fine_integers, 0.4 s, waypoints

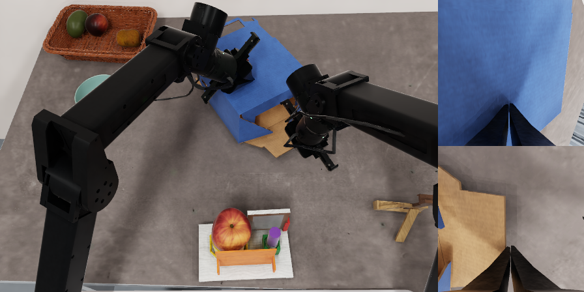R 380 -138 38, 18 10 -98, -85 -49 -21, 0. L 502 -35 133, 34 -59 -73, 33 -65 68, 0. Camera -1 1 710, 50 5 -87, 0 -100 -5
37993,-13787,3777,-25611,14818,-1578,0,50167,-3479,13326,23336,5798,2646,0

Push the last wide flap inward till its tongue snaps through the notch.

36842,-14299,4115,-25618,14827,-1467,0,49505,-3188,11841,23716,6013,2228,0
